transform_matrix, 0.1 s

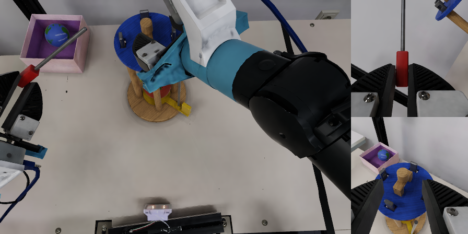R 368 -22 308, 71 50 -49, 57 -82 0, 52. L 310 206 263, 92 -38 8, -15 -54 -83, 15. Camera 118 -34 622, 33 -2 -94, -4 -100 1
right matrix: 0.407 0.570 0.714 0.368 0.281 -0.822 0.496 -0.022 0.869 -0.002 -0.494 0.308; gripper: 0.052
left matrix: -0.358 -0.154 0.921 0.310 -0.750 -0.540 -0.382 0.206 0.556 -0.827 0.078 0.263; gripper: 0.015

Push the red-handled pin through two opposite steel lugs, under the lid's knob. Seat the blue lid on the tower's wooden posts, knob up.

right matrix: 0.316 0.582 0.749 0.342 0.231 -0.813 0.534 -0.039 0.920 0.005 -0.391 0.303
left matrix: -0.384 -0.115 0.916 0.320 -0.826 -0.400 -0.397 0.210 0.412 -0.909 0.058 0.261; gripper: 0.000
